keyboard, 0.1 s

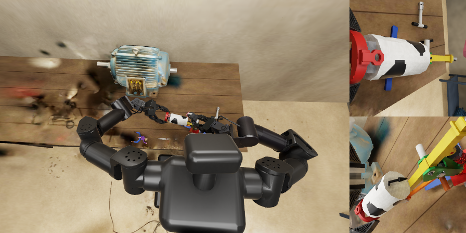R 128 898 247, -52 70 48, -68 0 -73, 34. L -50 1013 295, 79 58 -20, -24 -1 -97, 68. Camera 1179, 0 96 29, 100 0 0

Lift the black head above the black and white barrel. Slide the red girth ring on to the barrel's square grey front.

R> x34 L> f1 x41
